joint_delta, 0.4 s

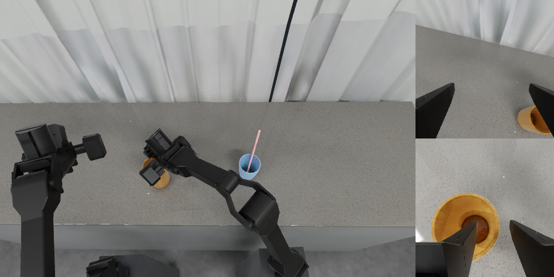R joints 46 122 87 -20 0 0, 371 129 143, 40 41 -82, 71 -70 0, 36. L joints 13 68 72 -46 0 0, 329 331 357, 73 17 -67, 24 -97 1, 86. Camera -22 -39 999, 48 0 -88, -4 -100 -2

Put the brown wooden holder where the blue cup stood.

R500465498466500500504 L500500500500500500501
